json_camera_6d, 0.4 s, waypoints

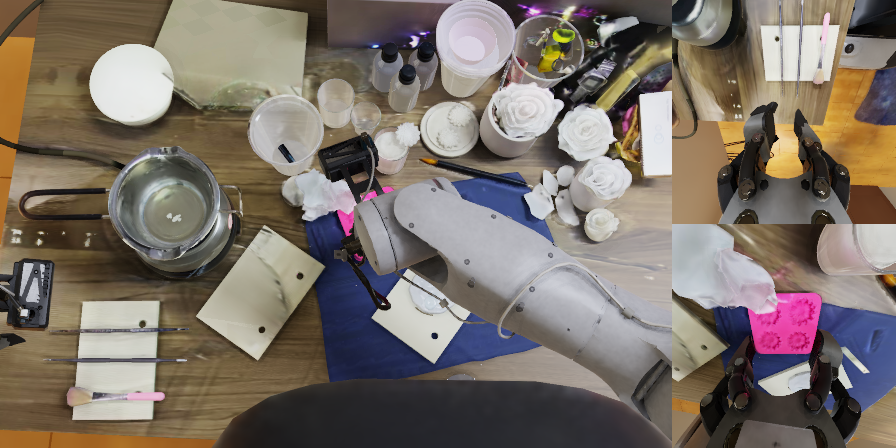R 57 13 1008, -8 4 100, 93 -36 9, 79. L -364 114 859, 31 24 92, 1 97 -25, 21. Camera 992, 0 -25 -97
{"right": {"position": [0.057, 0.013, 1.008], "rotation": [-0.361, -0.933, 0.012, 0.929, -0.358, 0.094], "gripper": 0.079}, "left": {"position": [-0.364, 0.114, 0.859], "rotation": [0.951, -0.088, -0.296, 0.011, 0.968, -0.251], "gripper": 0.021}}

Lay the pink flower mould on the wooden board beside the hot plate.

{"right": {"position": [0.082, 0.052, 0.951], "rotation": [-0.457, -0.889, 0.003, 0.883, -0.454, 0.118], "gripper": 0.038}, "left": {"position": [-0.364, 0.114, 0.859], "rotation": [0.951, -0.087, -0.298, 0.010, 0.968, -0.251], "gripper": 0.022}}
